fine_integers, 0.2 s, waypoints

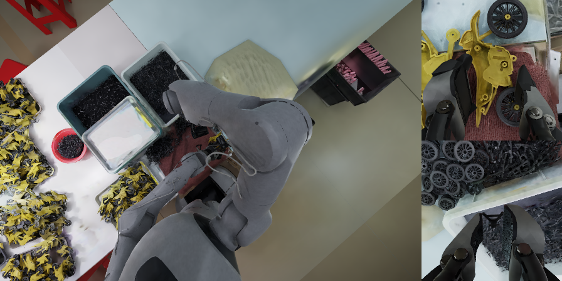R 388 -323 202, 1 0 -100, 34 94 0, 17. L 173 -345 20, -12 -68 -72, -99 12 6, 38. Camera 206 -293 930, 4 -3 -100, -64 -77 0
38765,-32307,20179,5483,30867,8,1743,17262,-34454,2015,16619,-18225,6025,3787

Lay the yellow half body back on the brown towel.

38785,-32319,20199,5468,30870,1,0,17378,-34167,1811,16711,-18230,5925,0
